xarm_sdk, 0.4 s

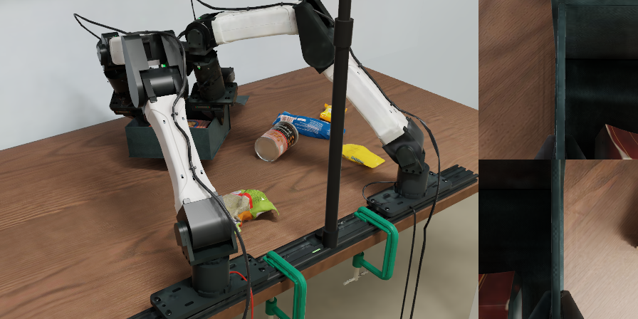R 404 -44 107, 20 -33 -92, -74 -67 8, 3. L 551 79 90, 31 -43 -84, -74 -67 7, 3. Camera -642 653 696, 71 -51 -49, -59 -81 0
right.set_servo_cartesian([403.8, -43.8, 106.9, 175.1, -22.0, -46.2])
right.set_gripper_position(29)
left.set_servo_cartesian([551.2, 79.4, 90.2, 175.2, -32.1, -45.1])
left.set_gripper_position(28)

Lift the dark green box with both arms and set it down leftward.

right.set_servo_cartesian([410.4, -43.0, 129.1, 178.6, -24.3, -48.1])
right.set_gripper_position(0)
left.set_servo_cartesian([557.8, 81.3, 126.0, 179.5, -34.5, -47.5])
left.set_gripper_position(0)
